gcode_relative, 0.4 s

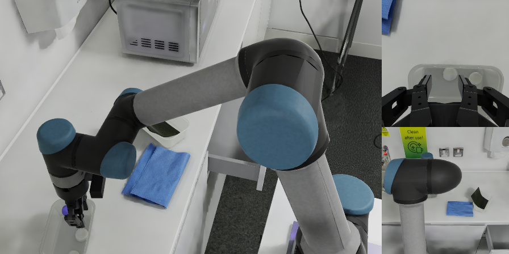R 586 170 84, -1 0 -100, -33 94 0, 42. Camera 128 665 1041, 23 -65 -72, -94 -33 0

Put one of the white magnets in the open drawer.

G91 G1 X-0.1 Y0.1 Z-0.3 A0.0 B0.0 C0.0 S41.9
